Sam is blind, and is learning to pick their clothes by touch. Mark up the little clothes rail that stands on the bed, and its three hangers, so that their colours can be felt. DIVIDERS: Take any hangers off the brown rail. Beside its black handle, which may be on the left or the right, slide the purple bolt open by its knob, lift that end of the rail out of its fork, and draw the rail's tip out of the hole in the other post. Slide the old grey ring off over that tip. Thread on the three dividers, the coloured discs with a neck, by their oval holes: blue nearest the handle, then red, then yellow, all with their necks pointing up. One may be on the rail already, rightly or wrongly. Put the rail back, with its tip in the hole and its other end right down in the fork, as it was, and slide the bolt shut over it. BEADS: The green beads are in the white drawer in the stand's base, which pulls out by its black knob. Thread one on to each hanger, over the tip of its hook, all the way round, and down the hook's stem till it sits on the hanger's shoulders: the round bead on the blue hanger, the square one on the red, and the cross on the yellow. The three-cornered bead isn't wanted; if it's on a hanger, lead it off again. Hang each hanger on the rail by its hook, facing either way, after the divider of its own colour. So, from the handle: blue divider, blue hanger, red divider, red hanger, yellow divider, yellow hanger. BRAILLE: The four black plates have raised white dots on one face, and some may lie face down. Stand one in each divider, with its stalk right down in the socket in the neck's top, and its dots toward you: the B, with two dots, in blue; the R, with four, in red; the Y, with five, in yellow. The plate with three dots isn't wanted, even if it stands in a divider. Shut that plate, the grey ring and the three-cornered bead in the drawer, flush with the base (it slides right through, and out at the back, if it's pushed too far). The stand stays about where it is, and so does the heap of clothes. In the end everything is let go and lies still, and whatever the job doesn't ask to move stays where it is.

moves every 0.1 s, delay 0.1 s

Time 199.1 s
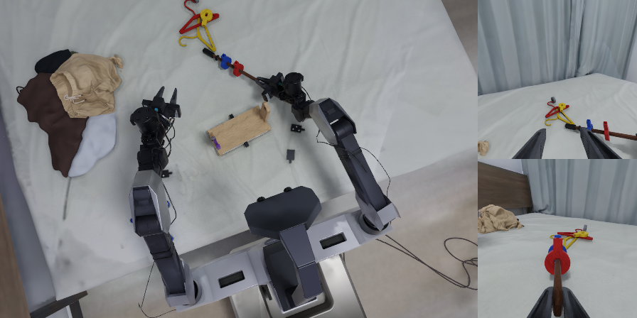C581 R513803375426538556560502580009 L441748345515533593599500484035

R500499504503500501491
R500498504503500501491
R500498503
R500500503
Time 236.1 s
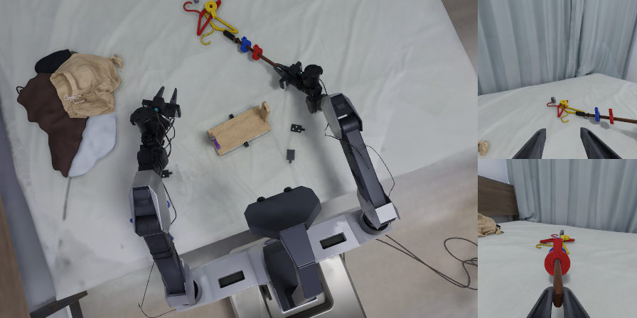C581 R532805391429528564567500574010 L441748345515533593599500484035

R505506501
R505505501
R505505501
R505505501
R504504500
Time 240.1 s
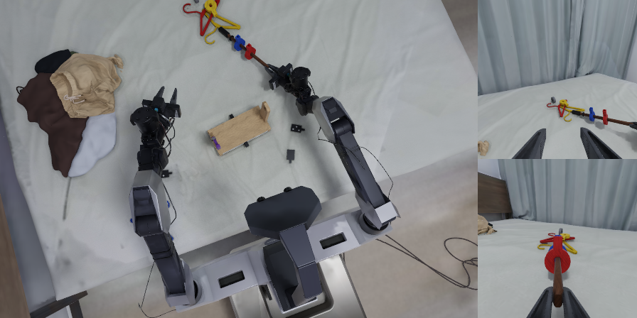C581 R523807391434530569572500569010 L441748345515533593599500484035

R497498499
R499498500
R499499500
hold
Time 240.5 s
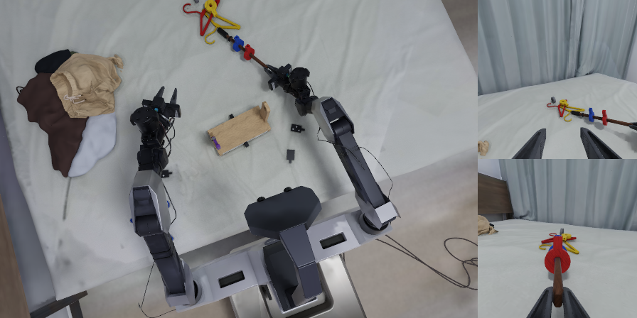C581 R522807390433530568572500570010 L441748345515533593599500484035

R498499501
R497499502
R495499503500501499500
R494499503
R493499503499501499500
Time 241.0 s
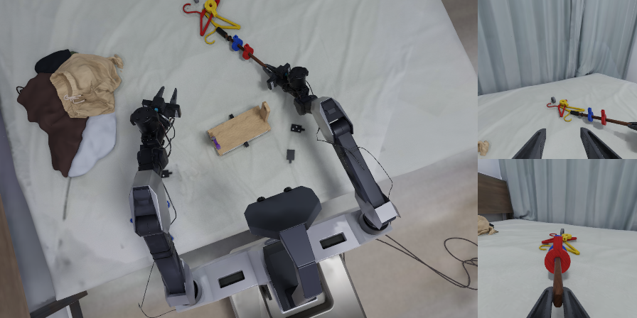C581 R521807391434530568572500570010 L441748345515533593599500484035

R493500503
R493501503500502499500
R493501502
R493501502500502500500
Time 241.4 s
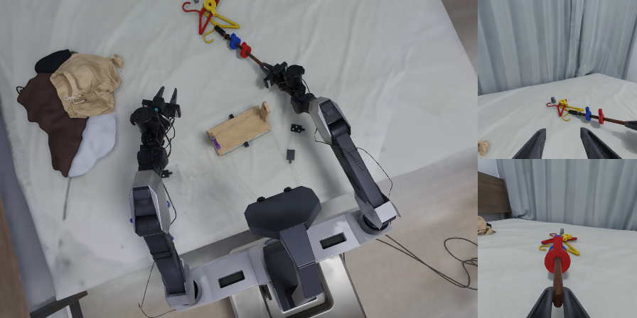C581 R518806392435531569573500568010 L441748345515533593599500484035

R493501502
R494502502
R496501502500502500500
R498501501
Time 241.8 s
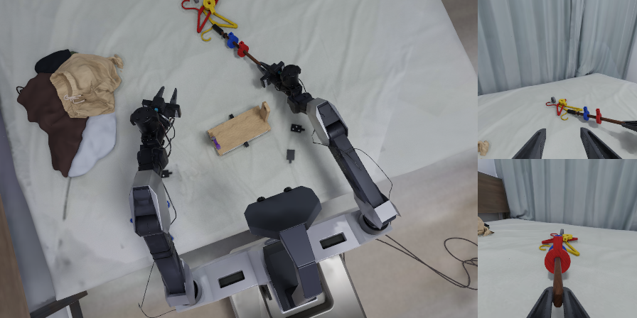C581 R515806393436531570574500567010 L441748345515533593599500484035

hold
hold
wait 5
R501501501
R500501502
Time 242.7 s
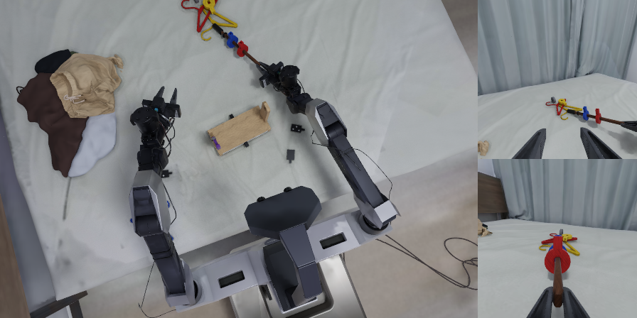C581 R515806393437531571575500566010 L441748345515533593599500484035

R500501503
R499500504
R500500505
R501501505
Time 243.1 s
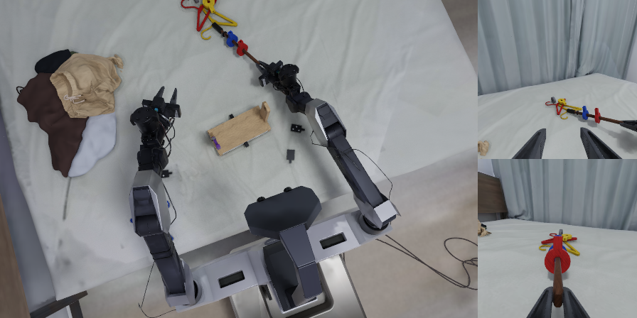C581 R514806394437531571575500566010 L441748345515533593599500484035

R500501504
R500501504
R500501503
R501502503
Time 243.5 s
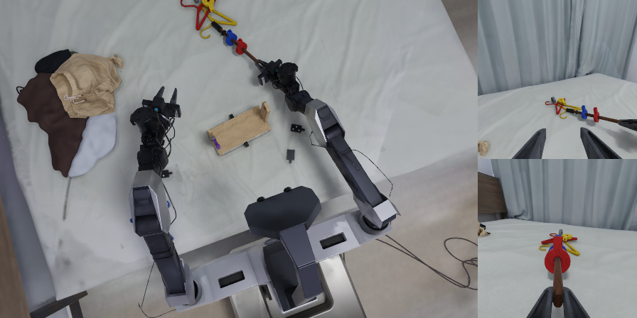C581 R513806395437531571575500566010 L441748345515533593599500484035

R501501502
R502501501
R502501501
R502500501
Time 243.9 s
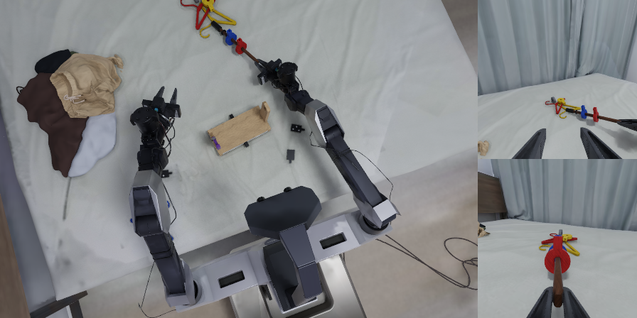C581 R513806396437531571575500566010 L441748345515533593599500484035

R502501501
hold
hold
hold
hold
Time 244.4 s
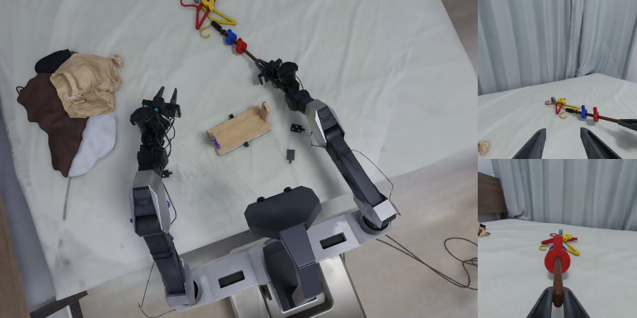C581 R514806396437531571575500567010 L441748345515533593599500484035

hold
R500498498
R500497495
R501496492
R501496491
R509496494500499500500
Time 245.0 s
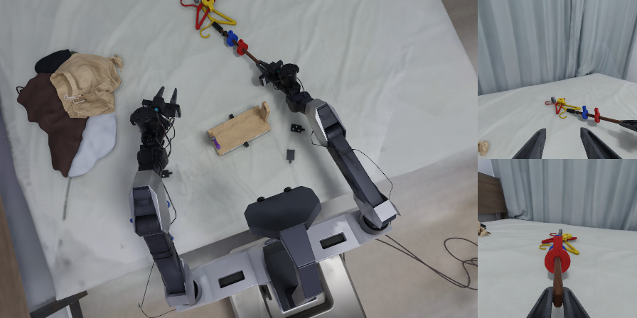C581 R515807394437531571575500566010 L441748345515533593599500484035

R518496497501498500500
R523496499
R525496501
R523495500501499499500
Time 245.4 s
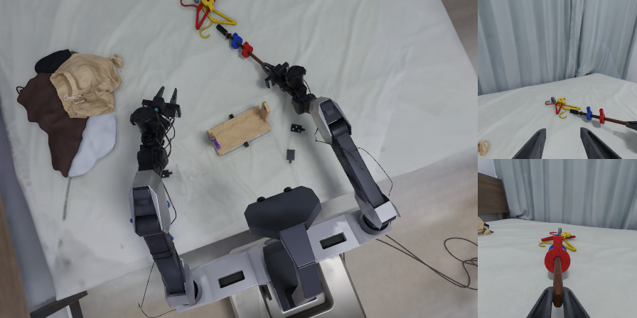C581 R521807392436531570574501567010 L441748345515533593599500484035

R522495499
R523495499501499500500
R523495499501498500500
R523495500
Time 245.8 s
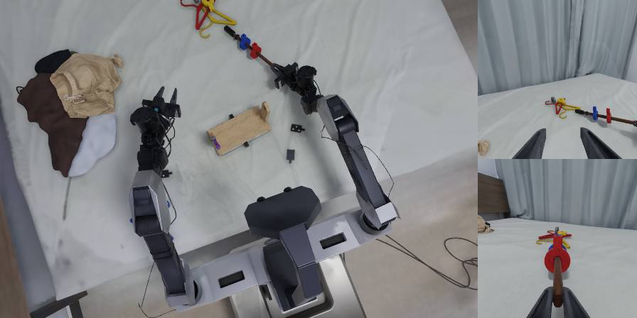C581 R530807391434531569572500569010 L441748345515533593599500484035

R523495500
R522496501501499500500
R520496501
R519497504
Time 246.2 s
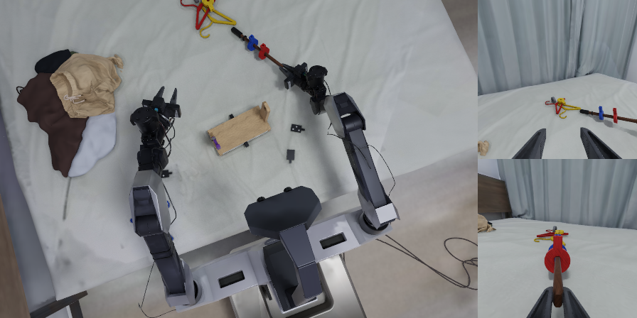C581 R539807391433531568571501570010 L441748345515533593599500484035

R517498506501499499500
R515498509
R514499512
R510500515
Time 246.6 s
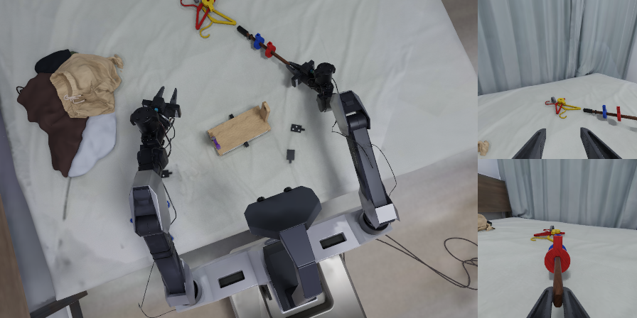C581 R545807394433531567571501571010 L441748345515533593599500484035

R507500516
R502500516
R499500515500499500500
R498501509
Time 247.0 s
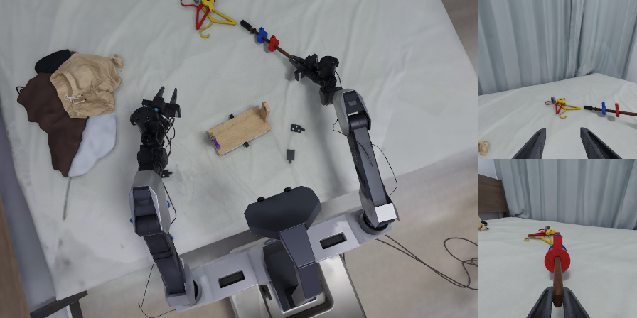C581 R548806400433532567571501571010 L441748345515533593599500484035

R495501506
R493501506
R491501505
R492501504
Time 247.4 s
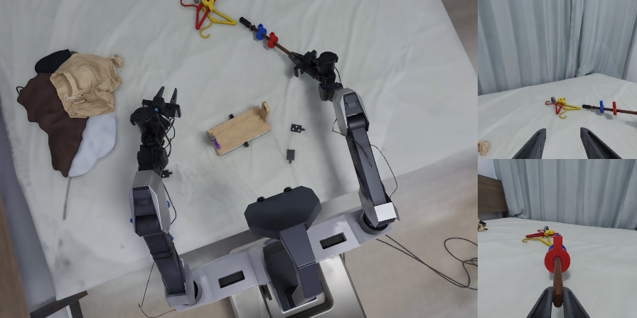C581 R547806404433532567571501571010 L441748345515533593599500484035

R492501502
R491501501
R490501501
R490501501
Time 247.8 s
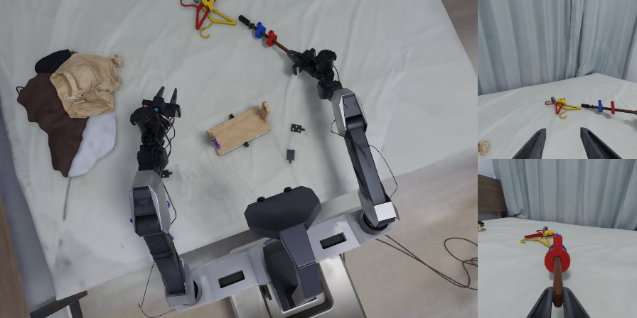C581 R546806405433532567571501571010 L441748345515533593599500484035

R492501500
R494501499
R495501498
R496500498
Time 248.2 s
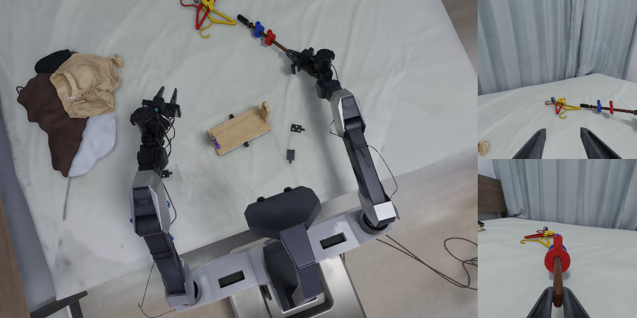C581 R545807406433531567571500571010 L441748345515533593599500484035

R496500498
R495500498
R496499498
R497500499
hold
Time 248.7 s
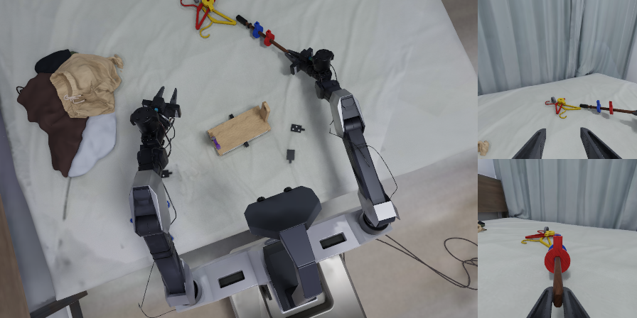C581 R543807406432531567570500571010 L441748345515533593599500484035

hold
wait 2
R499499499
R498498498501500500500
R496497496
